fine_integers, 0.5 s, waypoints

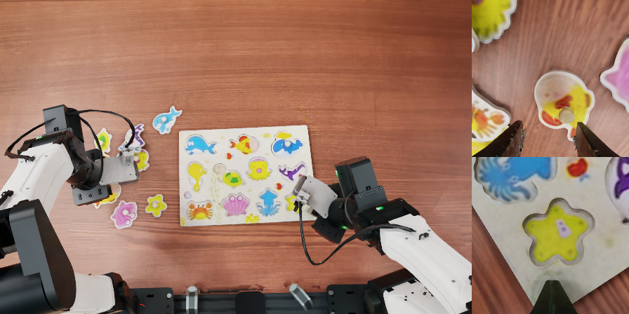R 184 -138 25, 22 39 -89, 86 -52 -1, 0. L 246 314 37, 5 2 -100, -97 -26 -5, 36. Camera 12 19 880, 33 0 -94, -2 -100 -1
18391,-13782,2461,-24830,-13965,-5800,0,24623,31353,3705,-24573,18908,-400,3620

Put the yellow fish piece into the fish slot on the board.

17222,-14687,1117,-25273,-14030,-4961,0,23718,31170,2000,-25146,19207,275,3646
